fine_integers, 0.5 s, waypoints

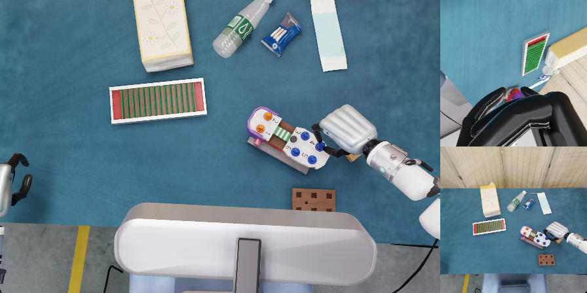R 408 -228 134, -34 46 -82, 80 60 0, 13, tips -20 105 107, -41 117 136, -43 79 92, -54 79 74, -68 84 61. L 320 420 187, 42 -61 -67, 88 9 47, 17, tips 28 97 114, 53 115 133, 49 78 87, 63 78 74, 72 83 55. Camera 209 1 1117, 19 1 -98, 3 -100 0
40787,-22812,13375,-11550,-23025,-3676,1256,-2002,10464,10696,-4127,11718,13568,-4273,7927,9246,-5428,7892,7419,-6841,8421,6140,32023,41956,18663,16970,15699,-1408,1732,2850,9748,11431,5292,11513,13327,4944,7803,8664,6329,7822,7393,7219,8349,5465

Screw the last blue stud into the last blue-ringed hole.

40913,-22740,13279,-11416,-23144,-3672,0,-2012,10456,10716,-4127,11716,13568,-4270,7926,9240,-5424,7891,7412,-6840,8421,6139,32029,41945,18667,16965,15694,-1407,1800,2814,9798,11355,5284,11443,13300,4944,7803,8664,6316,7817,7375,7219,8349,5465
